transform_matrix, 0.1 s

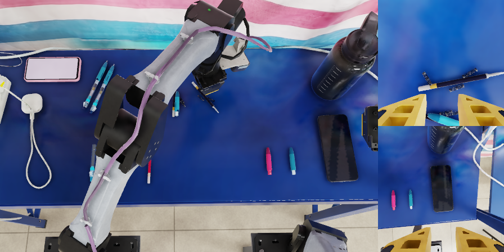R 196 -300 292, 41 -16 -90, -4 -99 15, 18. L 393 -30 50, 1 -2 -100, -92 -38 -1, 24. Camera 1 25 847, 33 -2 -94, -2 -100 1
right matrix: 0.909 -0.042 0.414 0.196 0.026 -0.987 -0.157 -0.300 0.415 0.154 -0.897 0.292; gripper: 0.018
left matrix: 0.380 -0.925 0.014 0.393 -0.925 -0.381 -0.015 -0.030 0.019 -0.007 -1.000 0.050; gripper: 0.024

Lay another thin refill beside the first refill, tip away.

right gripper: 0.017
left matrix: -0.036 -0.999 0.009 0.396 -0.999 0.036 0.000 -0.021 0.000 -0.009 -1.000 0.056; gripper: 0.025
